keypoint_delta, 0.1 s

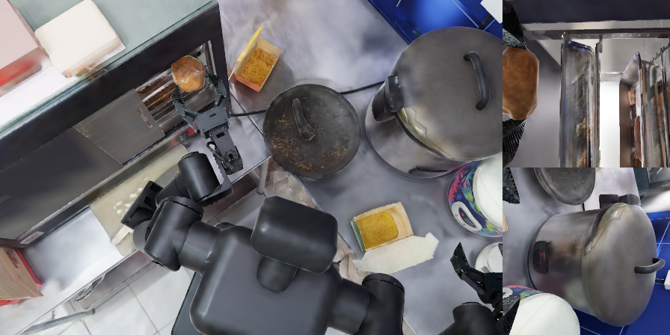R 566 1012 62, 4 57 82, 100 -3 -2, 95. L -159 942 472, -45 0 90, -90 1 -45, 74. Camera 1428, 0 97 24, 100 0 0

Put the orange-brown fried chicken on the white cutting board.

L508531490513500507494500495
